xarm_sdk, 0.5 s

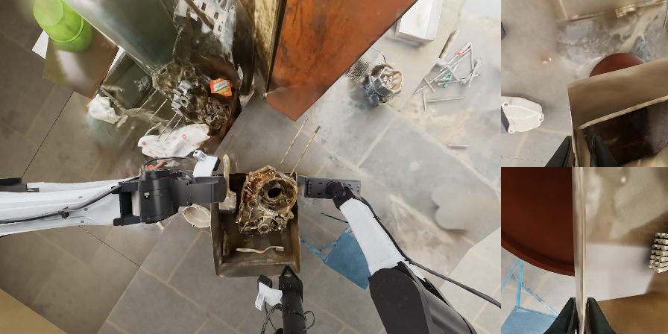R -285 -135 459, 15 -11 -98, 98 10 14, 8. L -3 138 464, -11 -16 -98, -9 -98 17, 13. Camera 83 5 942, -3 2 -100, 6 -100 -2
right.set_servo_cartesian([-285.5, -134.8, 459.4, 171.8, 7.2, 94.8])
right.set_gripper_position(67)
left.set_servo_cartesian([-3.3, 137.5, 463.8, 170.0, 5.2, -6.0])
left.set_gripper_position(111)

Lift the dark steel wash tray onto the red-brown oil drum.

right.set_servo_cartesian([-407.3, -153.4, 461.3, 174.9, 6.7, 90.8])
right.set_gripper_position(0)
left.set_servo_cartesian([-100.8, 93.8, 459.2, 168.7, 3.9, -5.6])
left.set_gripper_position(0)
